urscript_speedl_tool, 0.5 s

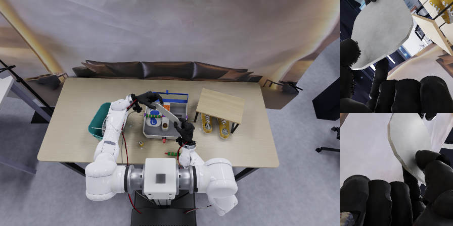R 45 1008 517, -83 -41 38, -51 29 -81, 3, tips -33 -142 189, -14 -144 184, -42 -128 96, -29 -131 86, -8 -124 84. L -59 975 603, 70 -11 -71, 70 -8 71, 34, tips -19 131 201, -12 169 187, -28 134 93, -16 135 89, 2 128 78. Camera 1279, 1 87 49, 100 -1 0

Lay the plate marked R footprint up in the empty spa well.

speedl(in_tool([0.000, 0.000, 0.000, 0.00, 0.00, 0.00]), a=5) # right
rq_move(255) # right
set_thumb([0.000, 0.000, 0.000]) # right
set_index([0.001, 0.002, -0.002]) # right
set_middle([0.000, 0.000, 0.000]) # right
set_ring([0.000, 0.000, 0.000]) # right
set_little([0.000, 0.000, 0.000]) # right
speedl(in_tool([0.003, 0.000, 0.003, 0.00, 0.00, -0.01]), a=5) # left
rq_move(255) # left
set_thumb([0.033, 0.039, -0.020]) # left
set_index([0.014, -0.032, -0.021]) # left
set_middle([0.000, 0.000, 0.000]) # left
set_ring([0.000, 0.000, 0.000]) # left
set_little([0.000, 0.000, 0.000]) # left
